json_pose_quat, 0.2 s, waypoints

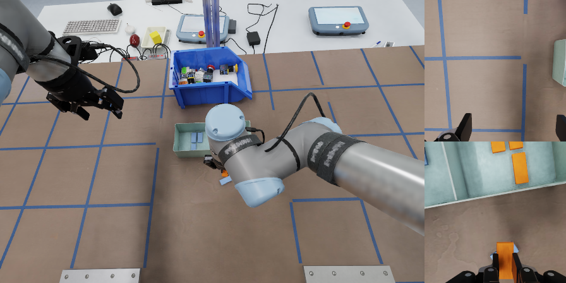R 409 -29 78, -1 0 -100, -19 -98 0, 18. L 509 294 275, 0 0 -100, -2 -100 0, 89. Camera 226 -14 696, 42 4 -91, -2 -100 -5
{"right": {"position": [0.409, -0.029, 0.078], "rotation": [0.002, 0.995, -0.097, -0.003], "gripper": 0.018}, "left": {"position": [0.509, 0.294, 0.275], "rotation": [0.001, 1.000, -0.009, 0.000], "gripper": 0.089}}

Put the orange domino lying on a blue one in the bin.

{"right": {"position": [0.475, -0.030, 0.134], "rotation": [-0.001, 0.999, -0.043, -0.001], "gripper": 0.000}, "left": {"rotation": [0.002, 1.000, -0.010, -0.001]}}
